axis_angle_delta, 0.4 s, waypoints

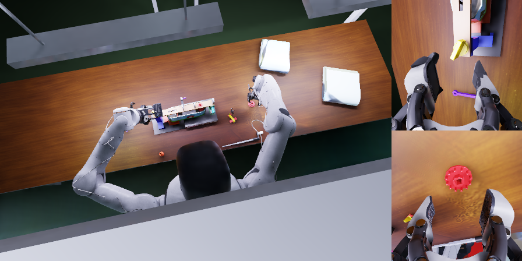R 503 -446 61, 0 0 -100, -44 -90 0, 65. L 482 189 245, 32 -40 -86, -93 1 -35, 43. Camera 63 16 1425, 23 -4 -97, -20 -98 -1

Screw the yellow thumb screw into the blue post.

right position: 0.0 0.0 0.0; rotation: 0.65 -0.05 -0.76 0.1; gripper: 6.5
left position: 1.9 -1.4 -1.2; rotation: 0.74 0.16 -0.65 27.8; gripper: 4.0
